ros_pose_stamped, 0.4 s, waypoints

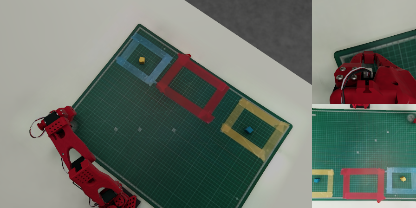R 76 284 21, 7 21 -98, 97 -26 1, 16. Camera 161 -4 749, 16 13 -98, 61 -79 0
pose: {position: {x: 0.0759, y: 0.2839, z: 0.0212}, orientation: {x: -0.788, y: -0.605, z: -0.090, w: 0.063}}
gripper: {position: 0.0156}

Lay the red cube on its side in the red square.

pose: {position: {x: 0.0793, y: 0.2810, z: 0.0395}, orientation: {x: -0.785, y: -0.603, z: -0.114, w: 0.080}}
gripper: {position: 0.0000}
